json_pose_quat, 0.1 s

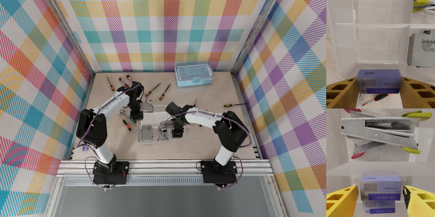R 208 -59 50, -2 20 -98, 100 8 0, 60. L 299 148 106, 5 -18 -98, -100 -9 -3, 50. Camera -162 6 950, 51 0 -86, 0 -100 -1
{"right": {"position": [0.208, -0.059, 0.050], "rotation": [0.075, -0.674, -0.731, -0.069], "gripper": 0.060}, "left": {"position": [0.299, 0.148, 0.106], "rotation": [0.050, 0.734, -0.673, 0.077], "gripper": 0.050}}

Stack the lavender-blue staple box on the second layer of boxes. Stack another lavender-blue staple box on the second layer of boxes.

{"right": {"rotation": [0.075, -0.676, -0.730, -0.068], "gripper": 0.065}, "left": {"position": [0.300, 0.148, 0.106], "rotation": [0.049, 0.734, -0.673, 0.077], "gripper": 0.039}}
